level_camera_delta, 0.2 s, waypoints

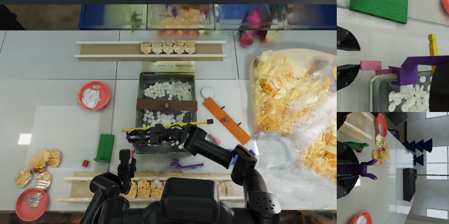R -189 1191 300, -97 23 0, 0 1 100, 20. L -211 1318 201, -4 86 51, 100 5 1, 25. Camera 1389, 0 94 35, 100 0 0

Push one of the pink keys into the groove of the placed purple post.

R500500500500500500480 L500500510500500500501
